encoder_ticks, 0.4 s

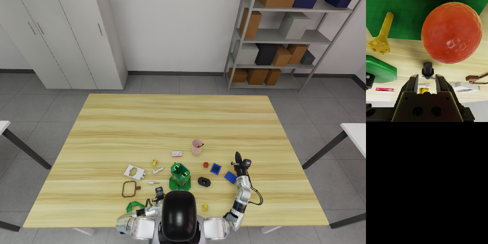R joints -17 -34 -34 -4 49 34 14, 375 -320 260, 100 1 8, -4 94 34, 0. L joints -18 43 -63 -34 -80 1 90, 216 112 39, 61 19 -76, -30 95 0, 27. Camera -130 5 1116, 65 -2 -76, 0 -100 3
1859,1660,1661,2004,2607,2436,2210,0,1844,2532,1327,1658,1142,2055,3072,27

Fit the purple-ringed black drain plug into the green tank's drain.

1859,1660,1661,2004,2607,2436,2210,0,1837,2531,1334,1723,1132,2050,3009,28
